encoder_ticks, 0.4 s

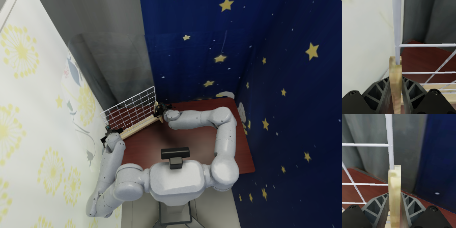R joints -5 -72 -32 -84 107 -9 -32, 569 76 175, 75 42 -51, 48 -88 -1, 12. L joints 109 -51 -98 -126 -81 40 65, 395 384 180, 63 36 -69, 49 -87 -1, 12. Camera -194 33 1385, 50 -3 -87, -8 -100 -1
1988,1227,1689,1090,3270,1947,1682,12,3286,1465,935,611,1129,2507,2792,12

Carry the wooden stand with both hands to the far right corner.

1991,1229,1690,1089,3268,1946,1684,0,3285,1477,939,609,1121,2493,2798,0
